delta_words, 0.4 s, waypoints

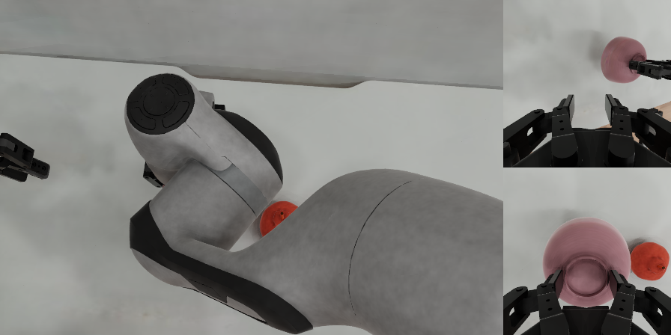R -85 781 248, 1 100 5, 100 -1 -9, 54. L -313 676 240, 50 87 -4, 86 -50 -7, 38. Camera 951, 0 94 34, 100 0 0

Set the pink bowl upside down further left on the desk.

R left 54 down 48 near 1 tipnear 3 tipleft 1 close 37 L right 0 tipaway 0 open 1
